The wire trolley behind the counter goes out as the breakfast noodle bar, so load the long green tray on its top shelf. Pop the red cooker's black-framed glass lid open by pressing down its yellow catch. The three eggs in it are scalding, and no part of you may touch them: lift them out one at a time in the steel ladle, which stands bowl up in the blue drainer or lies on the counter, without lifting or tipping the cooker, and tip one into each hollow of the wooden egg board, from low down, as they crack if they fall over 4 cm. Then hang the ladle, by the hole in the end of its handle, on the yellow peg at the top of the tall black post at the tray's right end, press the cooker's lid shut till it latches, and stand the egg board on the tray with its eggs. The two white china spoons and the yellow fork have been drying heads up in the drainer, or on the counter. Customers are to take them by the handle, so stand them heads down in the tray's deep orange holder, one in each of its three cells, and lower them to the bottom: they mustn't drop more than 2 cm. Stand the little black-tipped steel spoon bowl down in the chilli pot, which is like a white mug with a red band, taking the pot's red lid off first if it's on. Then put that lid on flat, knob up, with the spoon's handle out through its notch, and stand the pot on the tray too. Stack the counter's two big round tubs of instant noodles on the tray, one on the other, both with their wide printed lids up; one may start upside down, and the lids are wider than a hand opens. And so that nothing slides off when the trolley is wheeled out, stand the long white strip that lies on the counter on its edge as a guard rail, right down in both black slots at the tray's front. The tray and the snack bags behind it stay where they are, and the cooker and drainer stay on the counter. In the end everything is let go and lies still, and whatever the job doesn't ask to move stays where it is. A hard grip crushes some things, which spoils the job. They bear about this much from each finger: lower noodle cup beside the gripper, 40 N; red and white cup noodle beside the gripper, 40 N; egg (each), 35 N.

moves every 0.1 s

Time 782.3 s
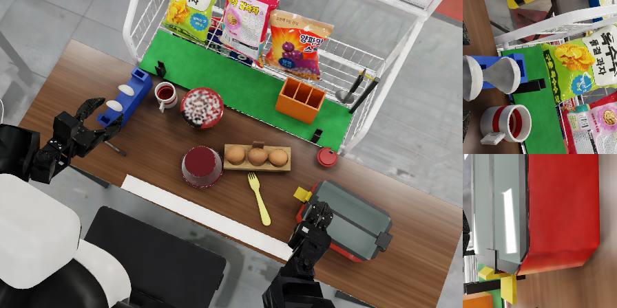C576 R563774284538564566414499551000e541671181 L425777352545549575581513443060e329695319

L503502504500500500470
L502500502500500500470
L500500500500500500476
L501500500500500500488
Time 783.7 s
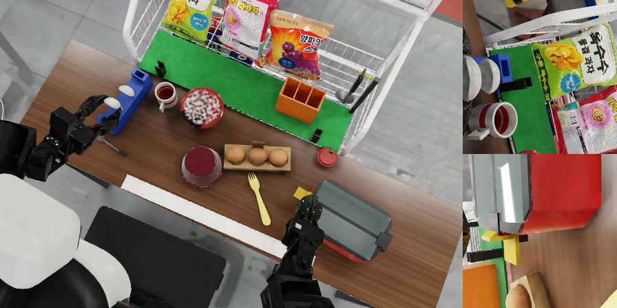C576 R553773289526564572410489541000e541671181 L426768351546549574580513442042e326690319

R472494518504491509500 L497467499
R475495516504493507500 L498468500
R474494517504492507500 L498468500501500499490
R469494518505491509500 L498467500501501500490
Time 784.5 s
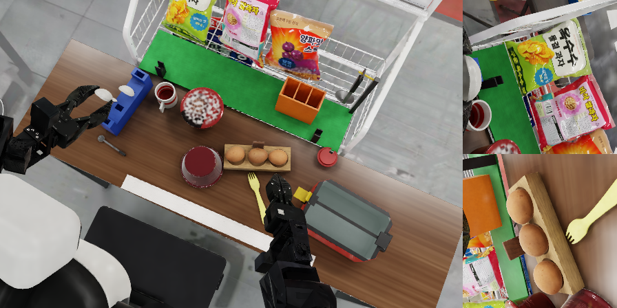C576 R531769302494558581408466517000e543674184 L426751350552547571575515436042e315681311

R477494517504493507500 L497506504504509502490
R472494518504491508500 L498506504504510502490
R476496516503492507500 L496506504504508502490
R477495517504492507534 L496507504504509501490
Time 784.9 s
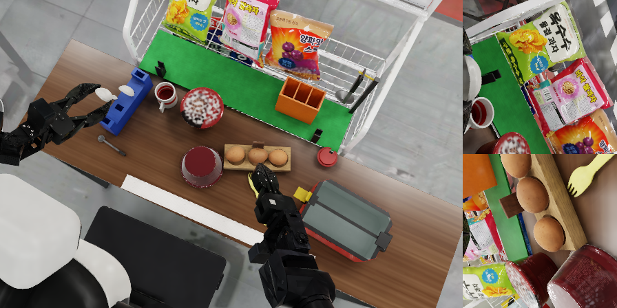C576 R519767309476551582411454503002e544678188 L425754351562544565564521426042e310680306

R473495518504491508534 L498508503504511501490
R477496516503493507528 L496507505504508501490
R477495517503493507512 L498503503513511511490
R473495518504491509500 L498501501523514521490
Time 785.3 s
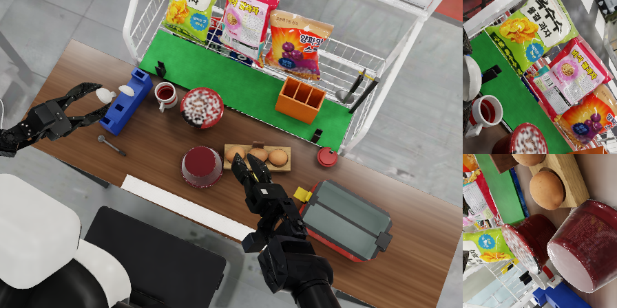C576 R509765315463545581417445493033e545682193 L424757351567543561551533421042e308680304

R476495517503492507500 L501496501522513518490
R479496516503492507500 L502496501521513518490
R474494519504491508500 L500498500524515522490
R477496517503492507500 L503497498521514519490
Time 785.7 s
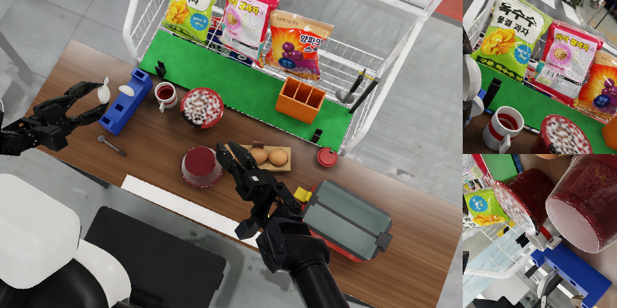C576 R498763321447535577426436479034e546688201 L424756352566543562519570431042e310678306

R477496516503492507500e497522517 L503498498521514519490
R474495518503491508500e496525520 L501499498524516522490
R477497516502492507500 L501499498520514519490
R478497516502492507500 L501500497520514519490
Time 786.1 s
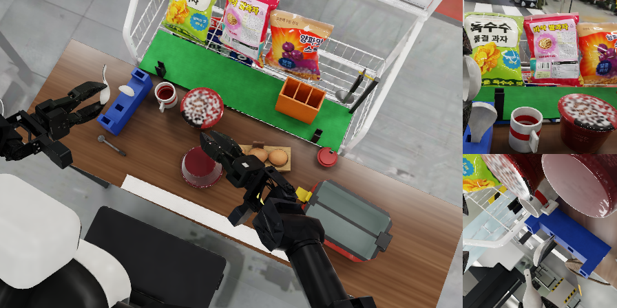C576 R485760328433525570438429466034e545697210 L424756352566542562480590460042e316675312

R475496519503491508500 L501501498524515523490
R476495518503492507500 L501502497521513520490
R478496517503493507500 L501502495520514520490
R475496518503491508500 L499502498524516523490
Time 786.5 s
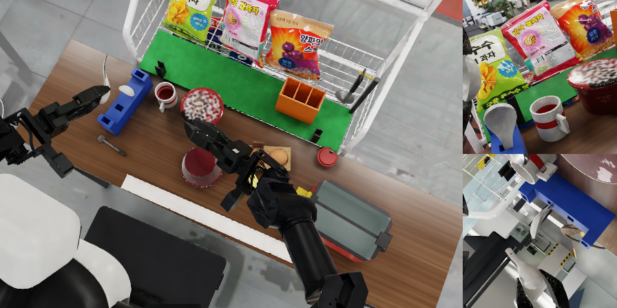C576 R474758334422513561452424456034e542704221 L425756352566541563448586498042e330668323

R476497517502492506500 L500501497521515520490
R478497518502492506500 L499503496520514521490
R474497518502491508500 L499502498524515523490
R476498516502492506500 L501504496520514520490
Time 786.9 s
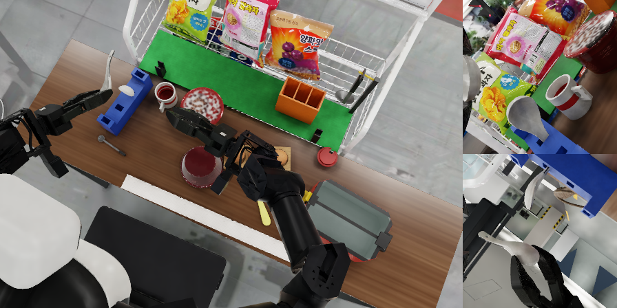C576 R463755341414502551468421448034e536710234 L425755352567541562430562535042e354662331

R479499515502493505500 L499506495516515520490
R489500510501496503500e487510517 L496502501513507513490e489515500
R487500510501495503500 L494500503516505512490e481523501
R487499511502495505500 L491503500518506513490e489524503
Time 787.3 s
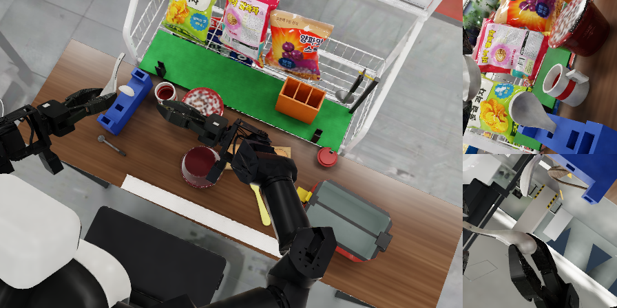C576 R457754344410496544476421444034e531714242 L427755353567543560426546550042e361661332

R484499511502495504500 L491503496520509516490e499515502
R494503506 L490503496530516526490e510501501
R500503503 L491503496539523534490
R501502501 L492499501546527539490e523473496
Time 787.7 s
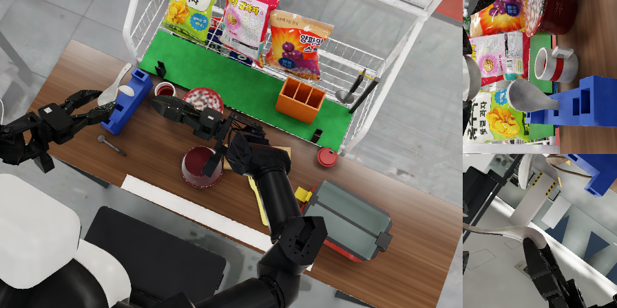C576 R453753347409492540481421442034e527715247 L426758350566545561428515568042e363662333

L494494507549529540490e528464493
L499492512534523521490
R499502500 L502500507516517505490
L496507505506508501490
